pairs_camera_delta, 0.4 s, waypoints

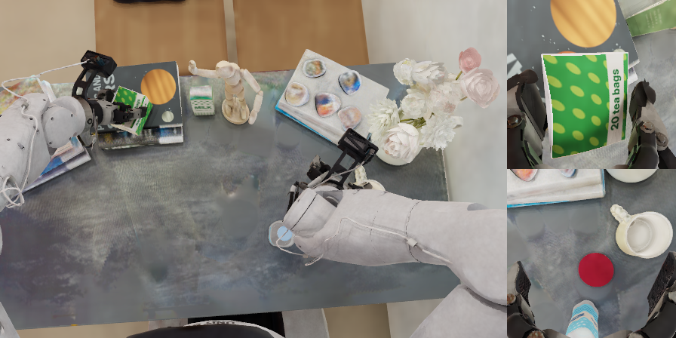R 184 11 998, 32 -33 89, 81 57 -8, 119. L -290 -145 1090, 42 -24 87, 89 31 -35, 80. Camera 1183, 1 -15 -99

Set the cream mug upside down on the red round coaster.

R: position x=+30 y=+41 z=+26 rotation rx=+0.2 ry=+0.8 rz=+3.4 grip=+1 | L: position x=-2 y=-12 z=+11 rotation rx=+0.4 ry=-0.5 rz=-4.7 grip=-7
